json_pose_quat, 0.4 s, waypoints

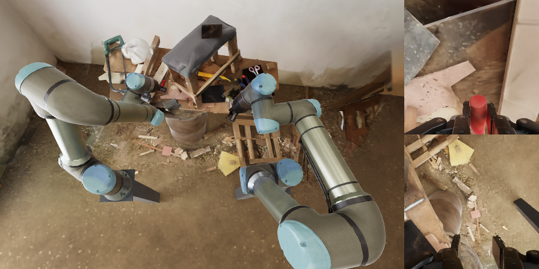R 284 -173 218, 12 24 -96, -88 47 0, 40. L 557 193 48, 46 -21 -86, 42 91 0, 21. Camera -152 -13 1092, 36 -2 -93, -4 -100 1
{"right": {"position": [0.284, -0.173, 0.218], "rotation": [0.116, -0.512, 0.848, 0.072], "gripper": 0.040}, "left": {"position": [0.557, 0.193, 0.048], "rotation": [0.254, 0.208, 0.943, -0.056], "gripper": 0.021}}

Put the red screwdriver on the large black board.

{"right": {"position": [0.248, -0.167, 0.214], "rotation": [0.113, -0.531, 0.837, 0.069]}, "left": {"position": [0.557, 0.193, 0.049], "gripper": 0.000}}
